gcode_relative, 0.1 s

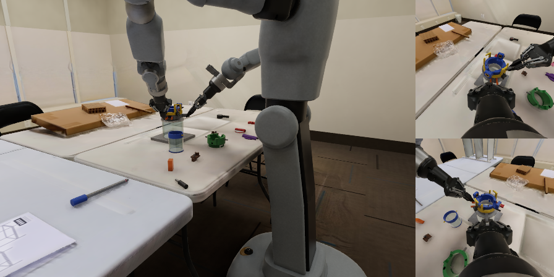R 456 -33 115, 59 38 -71, 54 -84 0, 12. L 509 72 115, 32 -56 -76, -87 -50 0, 0. Camera -246 975 371, 49 -82 -29, -86 -51 0

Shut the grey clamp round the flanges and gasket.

T1 G91 G1 X0.0 Y0.0 Z0.0 A0.0 B0.0 C0.0 S0.0
T2 G91 G1 X-0.6 Y-0.6 Z0.0
